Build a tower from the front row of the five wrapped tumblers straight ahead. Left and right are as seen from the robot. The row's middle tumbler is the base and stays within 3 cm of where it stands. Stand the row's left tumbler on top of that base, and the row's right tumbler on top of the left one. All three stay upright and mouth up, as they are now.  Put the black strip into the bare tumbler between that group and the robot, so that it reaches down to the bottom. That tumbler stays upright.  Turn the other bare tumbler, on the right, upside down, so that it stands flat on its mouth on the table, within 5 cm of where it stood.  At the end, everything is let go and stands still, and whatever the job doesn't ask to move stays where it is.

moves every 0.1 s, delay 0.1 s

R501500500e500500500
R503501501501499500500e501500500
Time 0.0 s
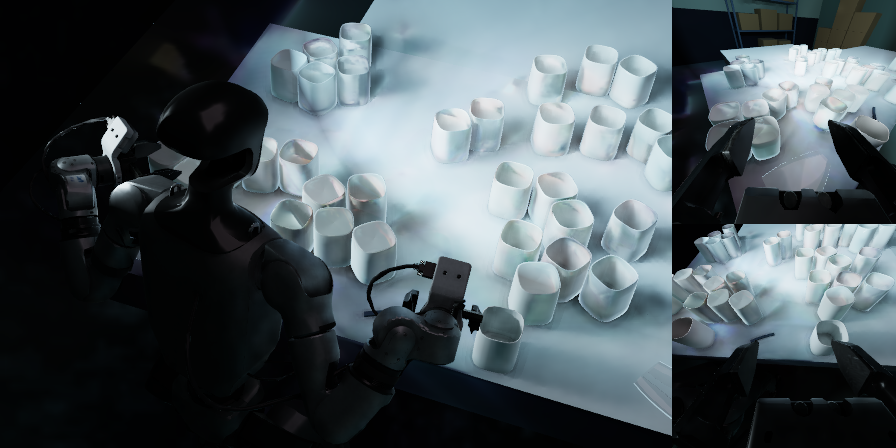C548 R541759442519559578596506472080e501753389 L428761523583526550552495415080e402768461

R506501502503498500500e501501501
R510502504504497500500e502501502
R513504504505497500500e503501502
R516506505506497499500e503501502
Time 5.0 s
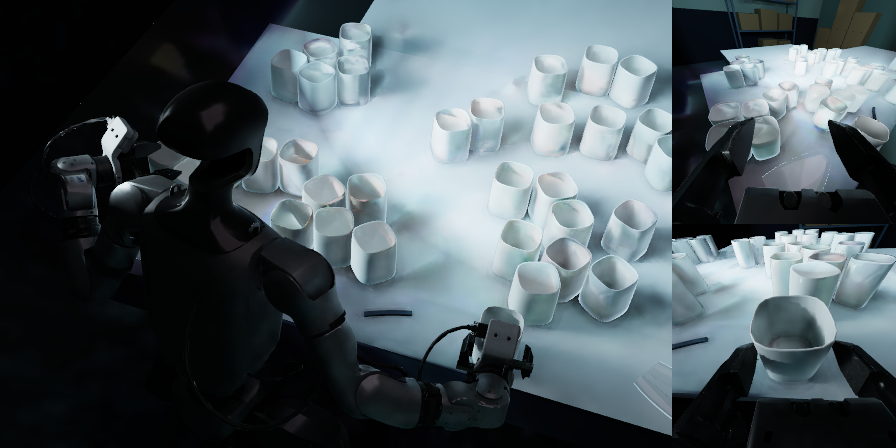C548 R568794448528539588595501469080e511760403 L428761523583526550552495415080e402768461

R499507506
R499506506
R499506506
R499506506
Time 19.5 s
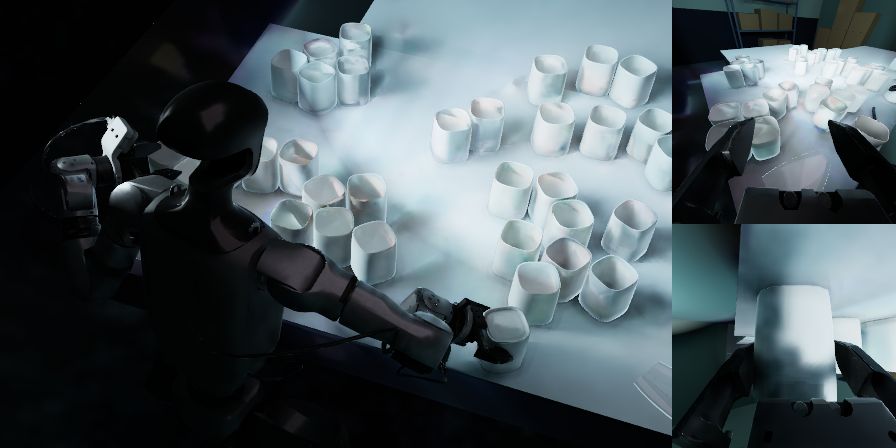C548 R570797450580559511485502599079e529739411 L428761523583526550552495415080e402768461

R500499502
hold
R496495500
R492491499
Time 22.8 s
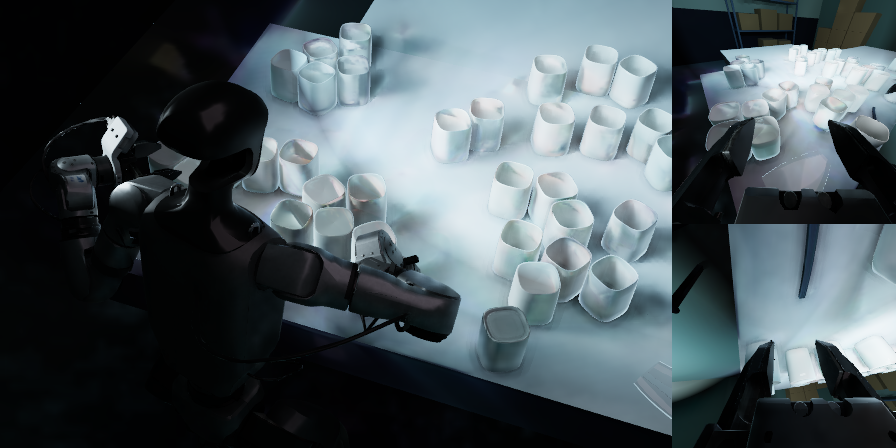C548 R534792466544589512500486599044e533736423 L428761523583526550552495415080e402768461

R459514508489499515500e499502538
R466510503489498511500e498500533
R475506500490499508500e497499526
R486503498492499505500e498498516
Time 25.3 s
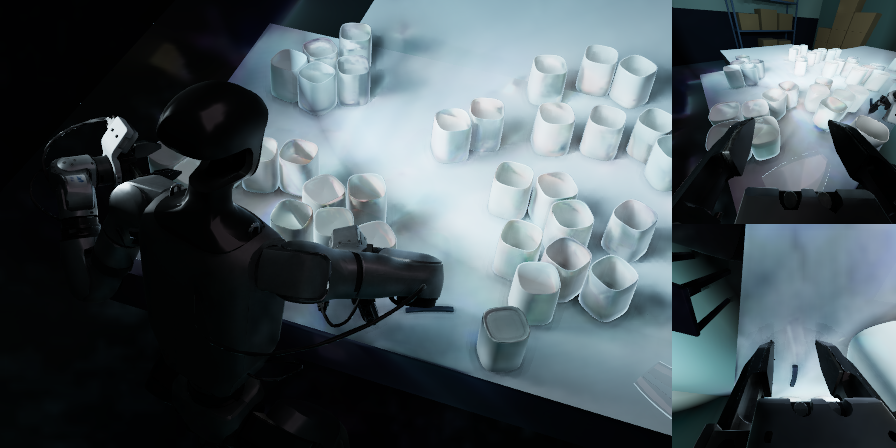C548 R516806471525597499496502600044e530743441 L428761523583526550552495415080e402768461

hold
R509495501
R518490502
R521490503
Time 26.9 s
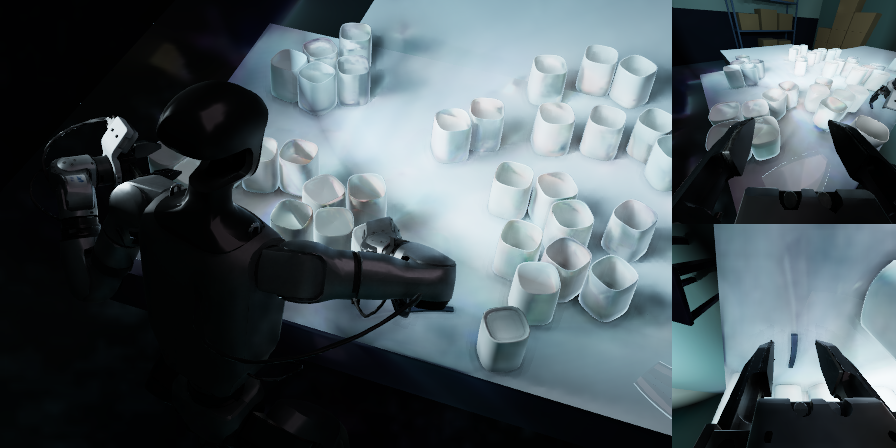C548 R530803472525597499495502600044e534736435 L428761523583526550552495415080e402768461

R506497503
R506498503
R506498502
R506498502
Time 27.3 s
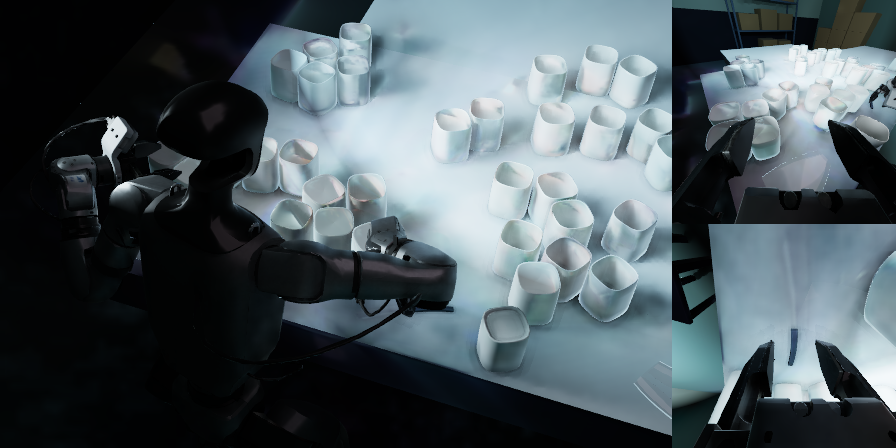C548 R532802472525597499495502600044e534735435 L428761523583526550552495415080e402768461

R505497503
R505497504
R506497503
R506498503
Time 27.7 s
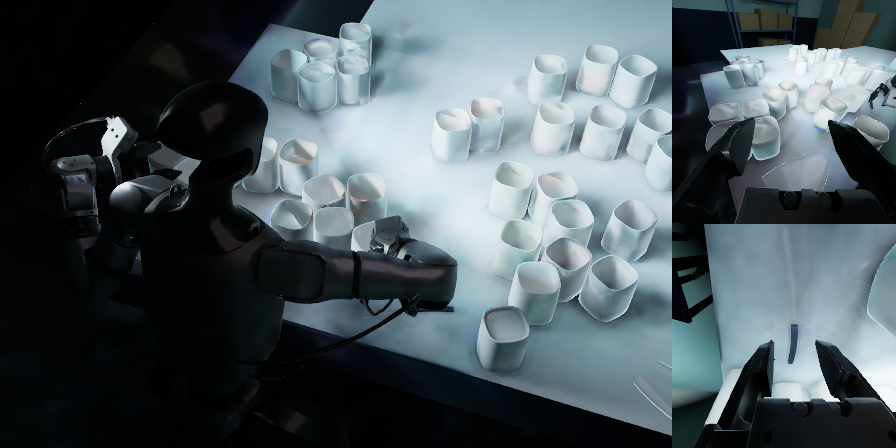C548 R534802473525597499495502600044e534735434 L428761523583526550552495415080e402768461

R504498503
R502498503
R501498503
R501497503
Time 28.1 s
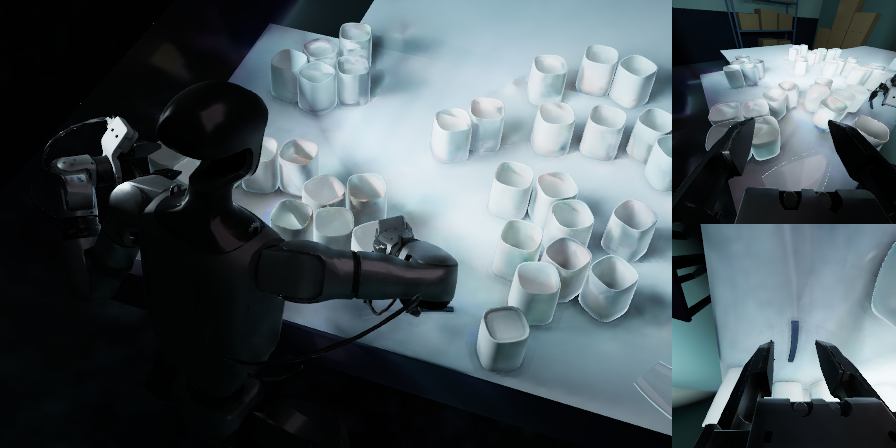C548 R535802473525597499495502600044e534734434 L428761523583526550552495415080e402768461

R501497503
R500497503
R501498501
R501499501
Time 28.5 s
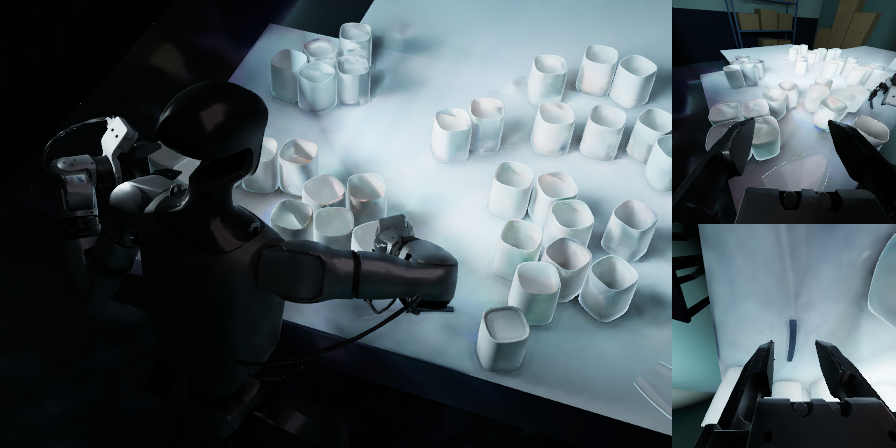C548 R535802473525597499495502600044e534734434 L428761523583526550552495415080e402768461

hold
hold
hold
hold
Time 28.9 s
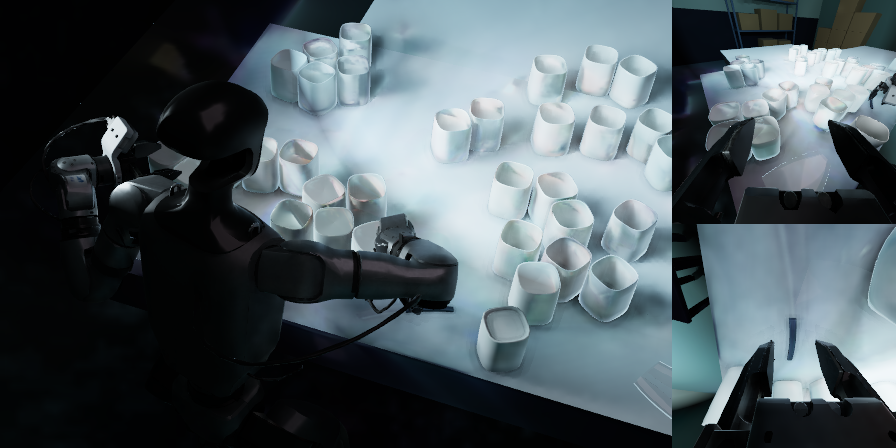C548 R535802473525597499496502600044e534734434 L428761523583526550552495415080e402768461

R499505500
R499509500
R500512499
R500513497
R501510498
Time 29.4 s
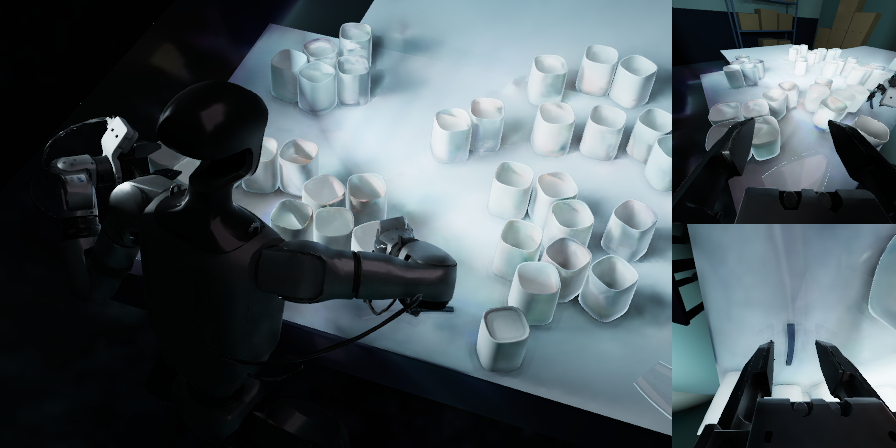C548 R535804474524597500496501600044e534736435 L428761523583526550552495415080e402768461

R501508498
R502507498
R501506498499499499460
R501503499500499499460
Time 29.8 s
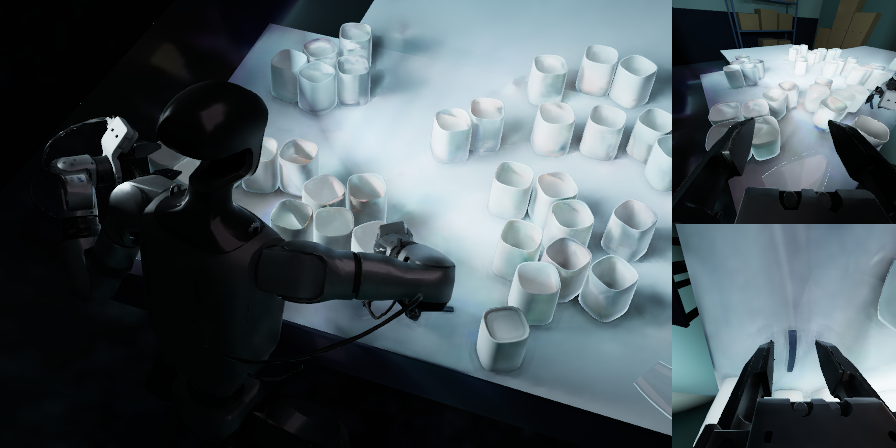C548 R534807473524597499496501600037e533737435 L428761523583526550552495415080e402768461

R501502499500499499470
R502501499500500499490
R501501498499500499492
R501501498499500499492
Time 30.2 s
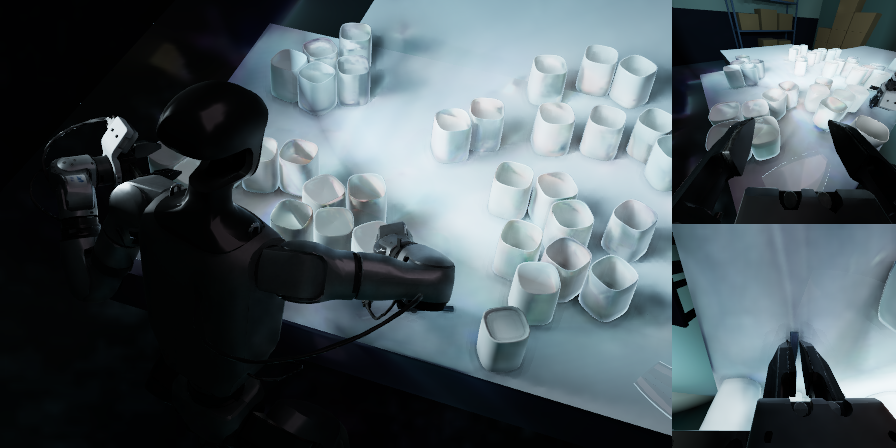C548 R535807474524597500496501600009e533737436 L428761523583526550552495415080e402768461

R501501498500500499492
R501495498
R500489499
R499483499
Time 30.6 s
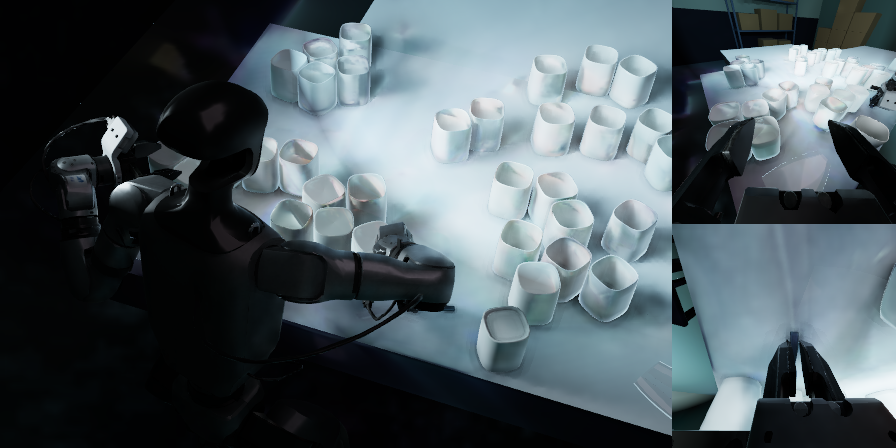C548 R535806473525597500496501600009e533737435 L428761523583526550552495415080e402768461

R499481502
R498487501
R498494501
R498497501
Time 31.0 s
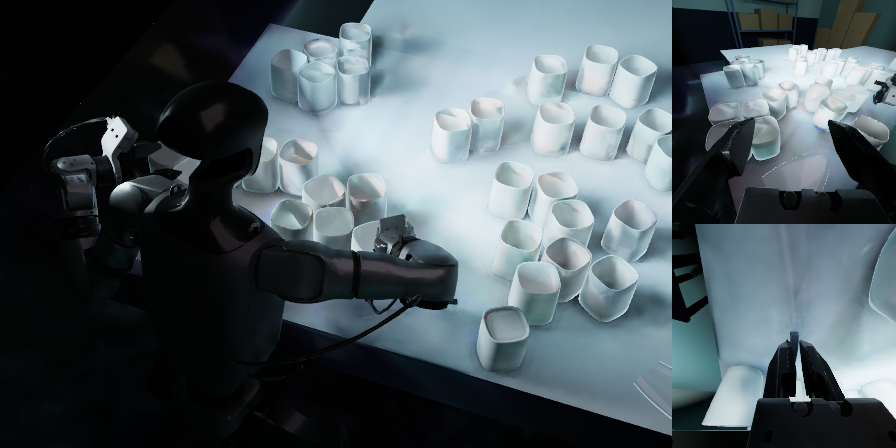C548 R535802473526597500495501600009e534734434 L428761523583526550552495415080e402768461

R499497501
R499498501
R499498501
R499498501
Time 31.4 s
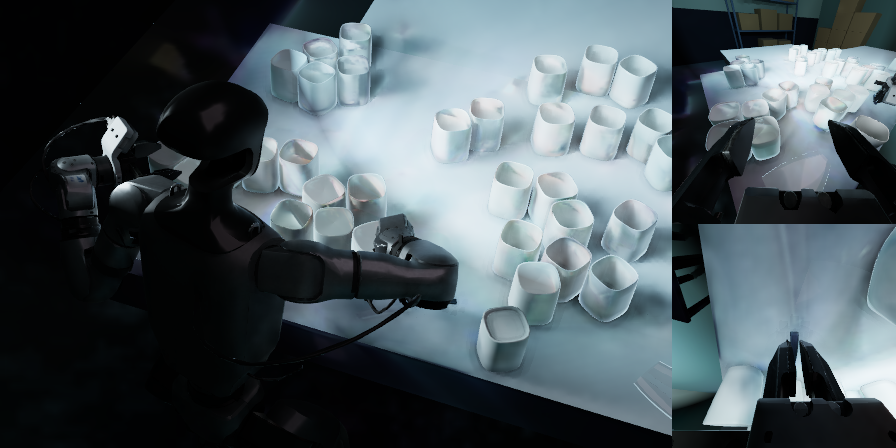C548 R535801473525597500496501600009e534734434 L428761523583526550552495415080e402768461

hold
hold
hold
hold
